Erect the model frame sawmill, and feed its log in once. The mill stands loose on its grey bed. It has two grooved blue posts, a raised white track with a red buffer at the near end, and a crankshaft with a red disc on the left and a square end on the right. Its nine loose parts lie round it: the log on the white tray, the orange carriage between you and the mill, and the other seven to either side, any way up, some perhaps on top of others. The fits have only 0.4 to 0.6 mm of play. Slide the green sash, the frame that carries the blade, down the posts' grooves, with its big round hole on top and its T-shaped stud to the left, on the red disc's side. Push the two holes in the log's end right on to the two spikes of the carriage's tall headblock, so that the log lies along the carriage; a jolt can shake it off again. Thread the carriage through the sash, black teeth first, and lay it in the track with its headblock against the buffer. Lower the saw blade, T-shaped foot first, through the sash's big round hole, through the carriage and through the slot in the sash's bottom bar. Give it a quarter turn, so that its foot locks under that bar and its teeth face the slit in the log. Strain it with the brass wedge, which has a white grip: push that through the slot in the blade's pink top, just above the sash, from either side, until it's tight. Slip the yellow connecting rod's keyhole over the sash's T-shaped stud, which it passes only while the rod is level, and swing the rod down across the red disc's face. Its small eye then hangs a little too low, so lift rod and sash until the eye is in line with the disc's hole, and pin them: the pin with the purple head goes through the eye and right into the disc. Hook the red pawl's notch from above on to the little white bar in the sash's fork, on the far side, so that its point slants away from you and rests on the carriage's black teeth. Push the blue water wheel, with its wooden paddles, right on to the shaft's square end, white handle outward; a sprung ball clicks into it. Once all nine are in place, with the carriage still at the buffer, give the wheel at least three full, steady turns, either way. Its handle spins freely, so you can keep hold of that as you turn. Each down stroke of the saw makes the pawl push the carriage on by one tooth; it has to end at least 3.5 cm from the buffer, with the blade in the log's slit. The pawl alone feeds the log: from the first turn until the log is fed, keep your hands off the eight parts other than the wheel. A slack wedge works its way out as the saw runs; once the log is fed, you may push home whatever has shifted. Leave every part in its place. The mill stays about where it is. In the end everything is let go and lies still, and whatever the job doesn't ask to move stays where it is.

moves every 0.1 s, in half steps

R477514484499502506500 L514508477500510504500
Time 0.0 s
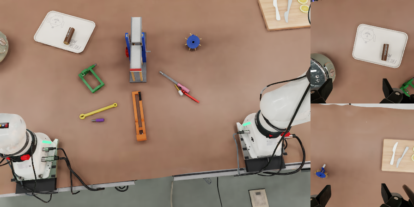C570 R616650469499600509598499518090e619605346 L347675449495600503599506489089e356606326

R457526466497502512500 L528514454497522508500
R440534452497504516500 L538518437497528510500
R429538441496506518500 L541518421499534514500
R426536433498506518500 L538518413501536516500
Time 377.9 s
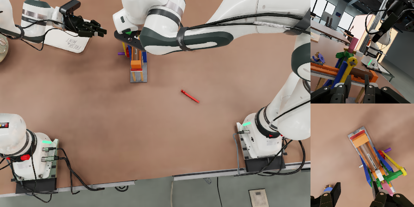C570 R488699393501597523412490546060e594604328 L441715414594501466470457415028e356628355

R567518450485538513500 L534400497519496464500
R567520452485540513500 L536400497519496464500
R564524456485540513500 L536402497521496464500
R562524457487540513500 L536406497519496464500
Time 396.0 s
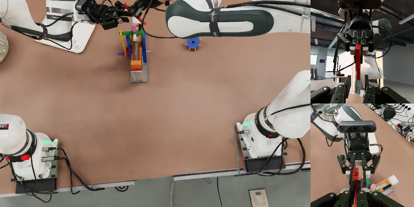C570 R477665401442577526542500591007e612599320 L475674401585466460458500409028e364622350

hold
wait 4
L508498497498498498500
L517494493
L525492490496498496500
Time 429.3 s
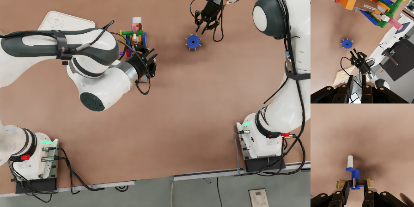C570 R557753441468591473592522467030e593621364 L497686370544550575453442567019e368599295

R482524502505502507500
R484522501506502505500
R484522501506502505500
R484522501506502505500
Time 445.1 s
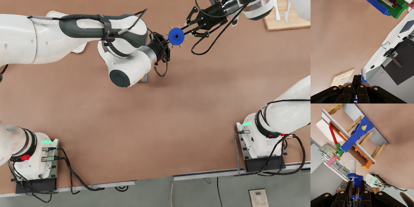C570 R526699402415550483547557433020e622599322 L512702394544550574453443567004e391608314

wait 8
L498478502
L498456502
L498440502496494498496
L496428502494490495496
L494430499489482491496
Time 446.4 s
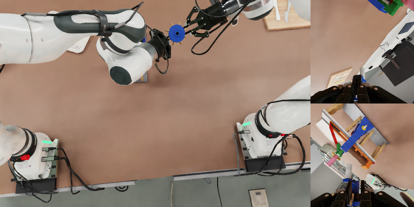C570 R526699402415550483547557433020e622599322 L512697395543551575450445566004e390607313

L492436499487474489496
R528492504 L488436503485466485496
R553480509 L485434511485460483496
R567472510506498499500 L478432516484456480496
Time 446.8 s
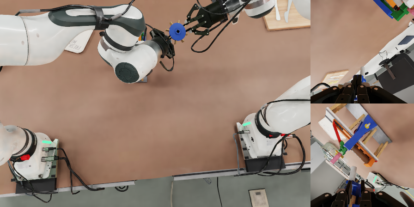C570 R527695403414548483546559433020e622599321 L514693392537556574436457564004e389606311

R576468509510494499500 L468436521484452480496
R558470503522488502500 L456442526482448482496
R528466497533482509500 L461454515480452480496
R505466492541478512523 L472464501478454480496
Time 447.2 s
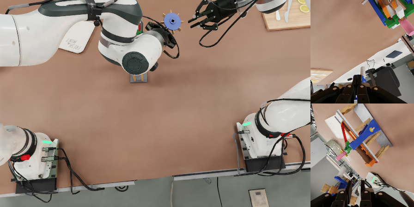C570 R534691406413547484547567443020e625599319 L509686396524560576419470549004e387605309

R493468489543478512523 L478472494476456480496
R487466493545478514522 L480474494476456480496
R482464494545478516509 L480474494476456480496
R474462496547480518500 L478474496476456480496
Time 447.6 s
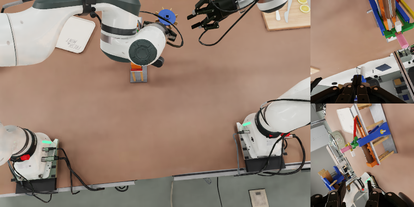C570 R533688405412544484547581465042e626599318 L505683397514567573407484533004e387605309

R472462496547480518500 L478476494474456480496
R468462497547482518500 L480476494474456480496
R468462497547482516500 L480476494474456480496
R466462497547482516500 L480478494474456480496
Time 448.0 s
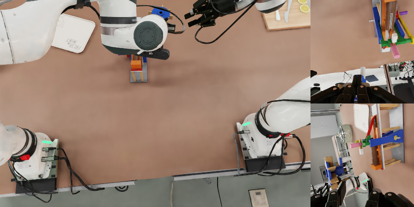C570 R530686405410540484542590487042e626599318 L502680397507573568401495515004e387605309

R466462499547484516500 L482478494474456480496
R464464501547484516500 L482480496474456480496
R462466501547486516500 L482482498474456480496
R460468500549486516500 L482484500472458479496
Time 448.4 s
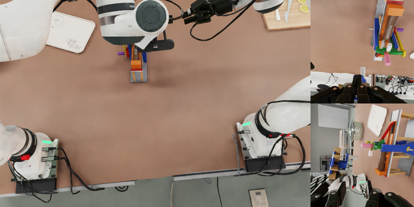C570 R525682404407535485532593516042e626599318 L497676397500581559401508489004e387605309

R458470498549486514500 L484486501472458479496
R458472498549488514500 L486486501472458479496
R456474500549488512500 L486486501472456479496
R454474500549490512500 L488486501472456479496
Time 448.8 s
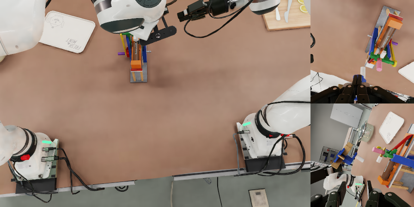C570 R521679403406530486523590538042e626599318 L494674397497587550406515469004e387605310

R452476502549490512500 L490486501472458479496
R450478502551490513500 L490486501472458477496
R450478502551490513500 L490486501472458477496
R448482501551492513500 L488486501472458477496
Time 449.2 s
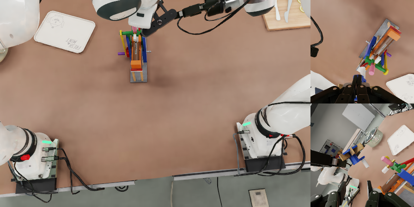C570 R515675402404525487511577563042e625599318 L490671397498593537419520445004e386605312

R444484501549492512500 L488484499472458477496
R442486501549492510500 L488484499472458477496
R440488501549492510500 L488482497472458477496
R436488502549494510500 L488482497472458477496
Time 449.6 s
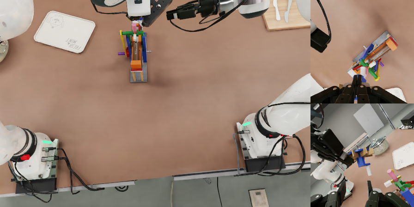C570 R509673401403521488503561579042e624599318 L487670398500596527433521429004e385605313

R433490504549494510500 L488480495470458477496
R429490504549494508500 L488480495470458477496
R430492502547494508500 L488478495472460479496
R443494505536498505500 L493482493479470484496
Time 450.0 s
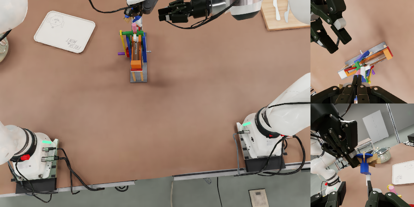C570 R501671400402516489496537593042e622599320 L484668399506599515455516412004e384605314

R447498505522500502500 L497484492483478486496
R453502506514500499500 L499486488485482487496
R453502506508500499500 L499484486485484489496
R455504506506500499500 L497484488487486489496
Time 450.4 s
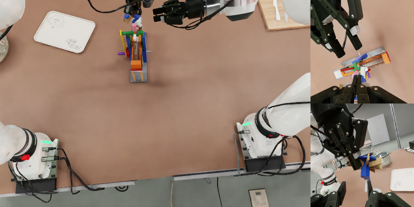C570 R496671399402514490494529595042e619599321 L483667399510599511465514407004e383605315

R457504506 L497484488489488491496
R459506506504502496500 L497484488489490491496
R463504507 L497484486489492491496
R469502505 L495484486483482486496
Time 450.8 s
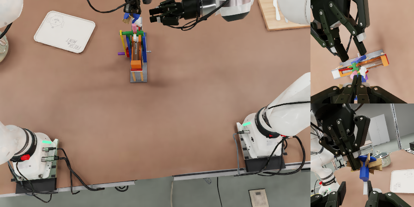C570 R493671399402515490494528596042e618599322 L483667400512599509470512405004e383605315

R475500506 L491482487478472482496
R479500506 L491484489481476484496
R481500506 L491486489487486489496
R484502505 L495488486493494493496
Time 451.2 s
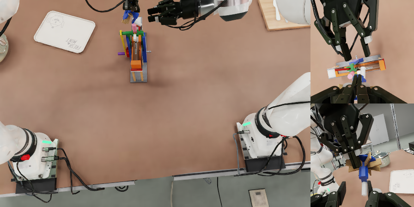C570 R492671399402515490495527596042e617599323 L482666400517599504481507402004e382605316

R488502503 L500490480494498495496
R494502503 L502492480494500495496
L502492480494500495496
L500492482494500495496
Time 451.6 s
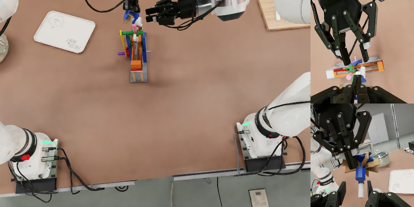C570 R490671400402516491495527596042e616599324 L482665400518598503483506402004e382605315

R504498500 L497496488
R504498500 L497498494
R504498500 L496502500
R504498498 L498502502
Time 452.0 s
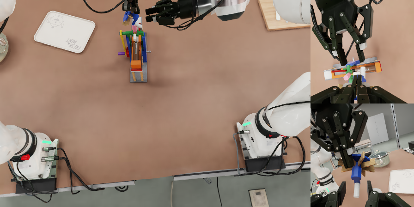C570 R490672400402516491495527596042e616599324 L482664398519598501483505402004e381604314

R504498498 L498502504
R504498498
R504498498
R504498498
R504498498
R504498498
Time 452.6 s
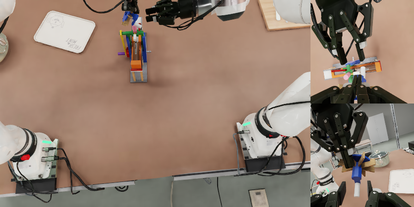C570 R490672400402516491495527596042e616599324 L482665398519598501483504402004e381604314

R504498498
R504498498
R502498496
R502498496
R502498496
R502498496
R502498496
R502498496
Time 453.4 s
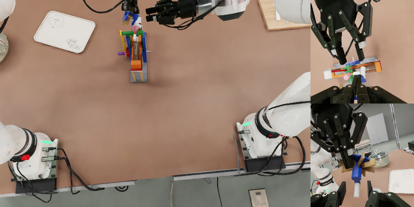C570 R490671400402516491496527596042e616599324 L482665398519598501483504402004e381604314

R502498496
R502500496
R502502496
R502502498
